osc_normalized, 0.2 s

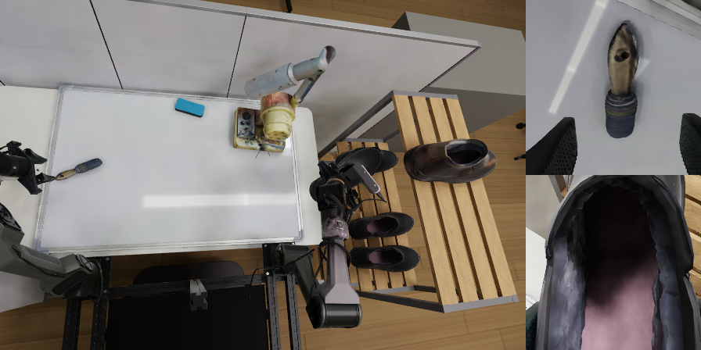R 210 -454 282, 37 -58 -73, -84 -54 -1, 74. L 310 424 105, 18 -33 -92, 89 45 1, 55. Camera 2 7 1057, 27 -25 -93, -9 -97 24

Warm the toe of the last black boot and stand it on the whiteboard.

[0.006, 0.221, 0.089, -0.017, -0.045, 0.337, 0.34, 0.000, 0.000, 0.000, 0.000, 0.000, 0.000, -0.11]
